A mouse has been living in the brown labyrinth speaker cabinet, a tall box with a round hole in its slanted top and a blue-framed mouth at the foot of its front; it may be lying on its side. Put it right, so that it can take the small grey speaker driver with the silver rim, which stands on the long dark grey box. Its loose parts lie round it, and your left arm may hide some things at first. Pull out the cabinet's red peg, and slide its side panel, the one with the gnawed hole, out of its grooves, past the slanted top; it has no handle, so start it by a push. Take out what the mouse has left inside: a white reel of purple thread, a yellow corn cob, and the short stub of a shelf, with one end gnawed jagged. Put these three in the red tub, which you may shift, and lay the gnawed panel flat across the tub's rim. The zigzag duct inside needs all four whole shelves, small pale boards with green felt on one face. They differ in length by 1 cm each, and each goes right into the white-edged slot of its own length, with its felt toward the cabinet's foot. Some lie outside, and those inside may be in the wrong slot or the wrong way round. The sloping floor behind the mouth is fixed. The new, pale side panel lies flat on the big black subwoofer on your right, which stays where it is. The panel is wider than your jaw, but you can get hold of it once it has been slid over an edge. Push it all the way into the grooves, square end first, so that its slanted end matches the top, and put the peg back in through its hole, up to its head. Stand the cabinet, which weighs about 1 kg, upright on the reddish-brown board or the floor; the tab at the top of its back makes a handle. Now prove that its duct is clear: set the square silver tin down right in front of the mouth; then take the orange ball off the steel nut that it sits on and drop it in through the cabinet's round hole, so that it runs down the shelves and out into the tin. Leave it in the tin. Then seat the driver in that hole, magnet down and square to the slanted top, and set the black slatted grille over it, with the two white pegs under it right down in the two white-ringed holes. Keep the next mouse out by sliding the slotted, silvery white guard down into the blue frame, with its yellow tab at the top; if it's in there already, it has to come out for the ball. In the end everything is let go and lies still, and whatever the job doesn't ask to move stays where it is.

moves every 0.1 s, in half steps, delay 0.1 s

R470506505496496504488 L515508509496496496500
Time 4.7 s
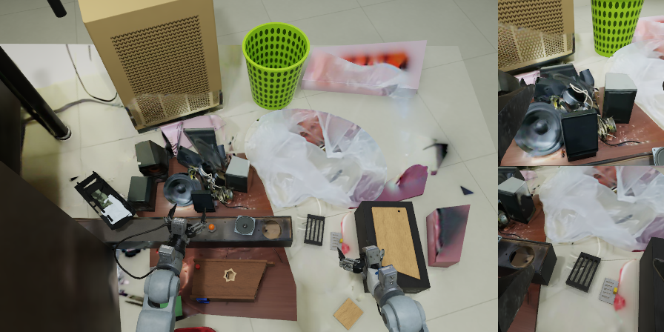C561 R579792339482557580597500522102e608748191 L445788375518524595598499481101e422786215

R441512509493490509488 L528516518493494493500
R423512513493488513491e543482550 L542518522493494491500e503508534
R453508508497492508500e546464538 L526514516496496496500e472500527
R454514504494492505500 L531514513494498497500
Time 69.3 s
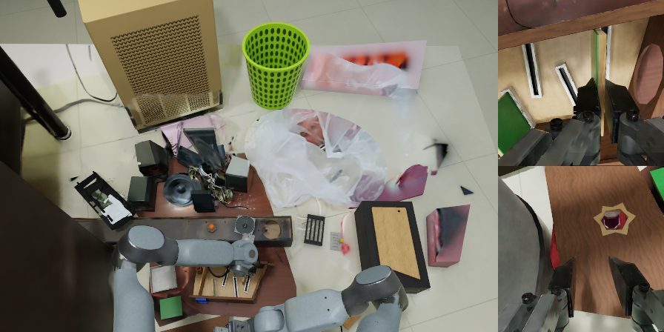C561 R459849266432572484497520598031e589751291 L489860329501600502597500476006e417728316

R537494529486520505500 L433498492506500499495
R534492525485518507500 L433498494506500497495
R535488529483520510500 L431496494508500497495
R537498531486520505500 L431498494506500499495
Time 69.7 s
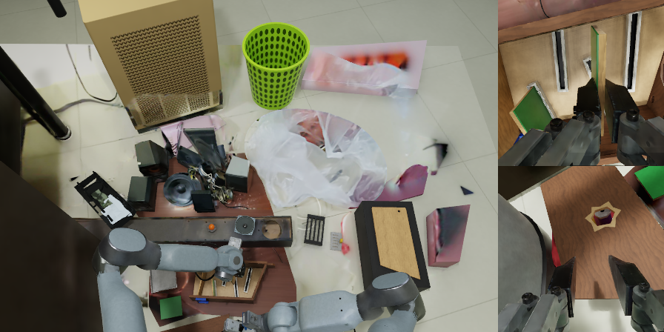C561 R466847269426566485509532594031e598749286 L475860329502600508597500476006e407726314

R541496534485522507500 L460516498
R545490536479526510500 L478532506504500500495
R558494543479530510500e555488443 L485526507
R556490541479530510500e549490441 L492512499
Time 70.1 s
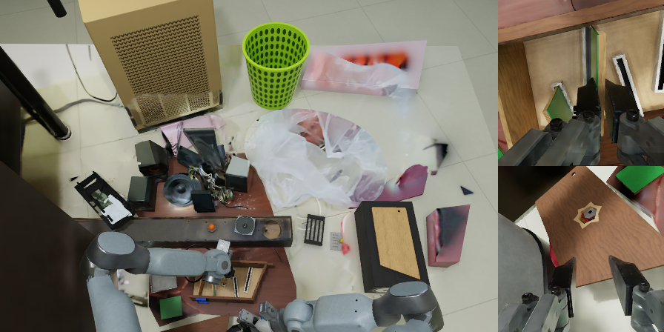C561 R474844275419558488521546586031e606746278 L469864329502599510597500476006e402726312

R556492539477530510500
R554490543477530510500
R558492543479530510500
R558494541479528510500
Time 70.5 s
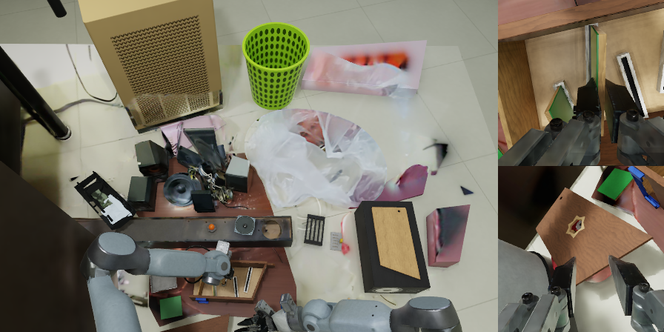C561 R484841281413549496532563571031e614743269 L469864329502599510597500476006e402726311

R558494537477528510500
R558492541479530508500
R560494539479530508500
R558492537477528510500e522490456
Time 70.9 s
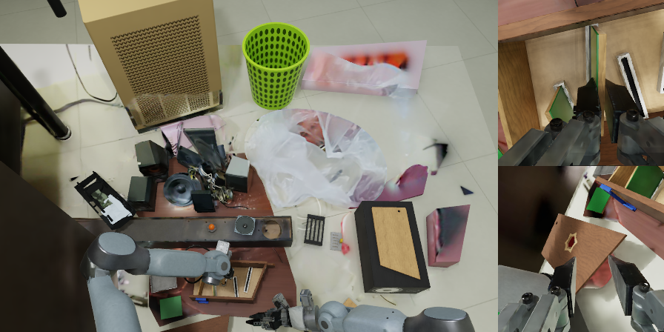C561 R494838287409542505539576552031e619740261 L469864329502599511597500476006e402726311

R560494537477528510500e520492458
R560492539479528510500
R560492537479528510500
R560494537477528508500
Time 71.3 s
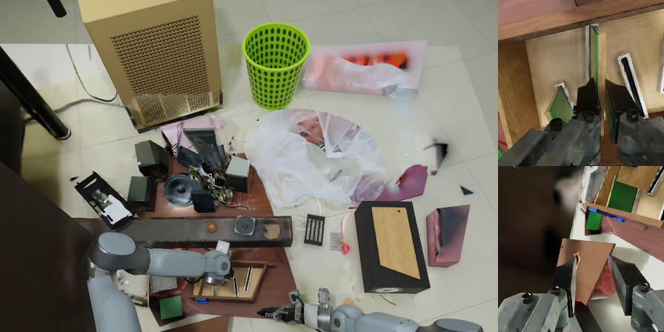C561 R504835294408535516539587530031e623737255 L469864329502599511597500476006e402726311

R559494535477528508500
R557492535477528510500
R538498521486516505500
R536500519490514503500
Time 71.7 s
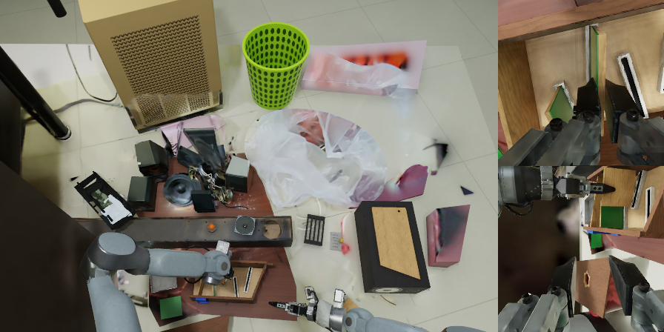C561 R513833299409533526536593510031e625734251 L469864329502599511597500476006e402726311

R536494523486518505500
R540496523486518505500
R523498514492510503500
R521500512494508501500
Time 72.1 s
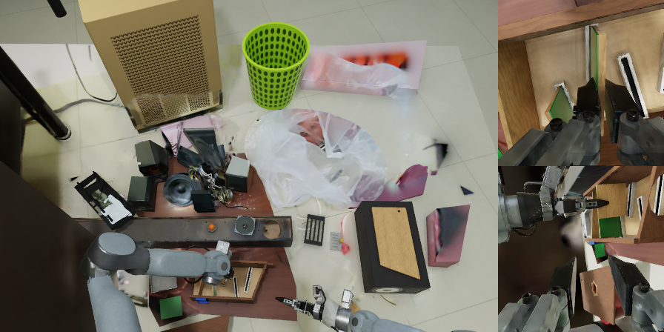C561 R518832302411531533532595499031e626733248 L469864329502599511597500476006e402726311

R523500514492508501500
R523498514494508503500e505496484
R519498514496508502500e503498484
R521500512494508501500
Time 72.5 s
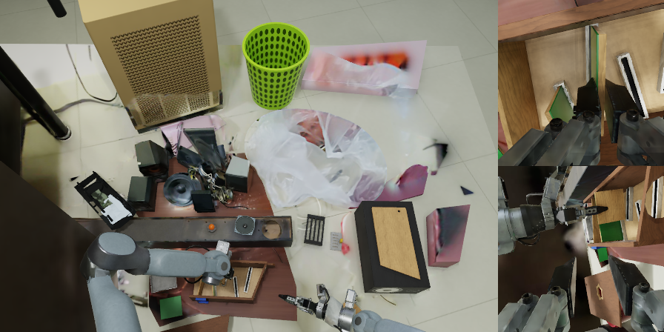C561 R521831303412530536530595493031e627732247 L469864329502599511597500476006e402726311

R521500512494508501500
R519498512494508501500
R513500509496506500500
R509502505
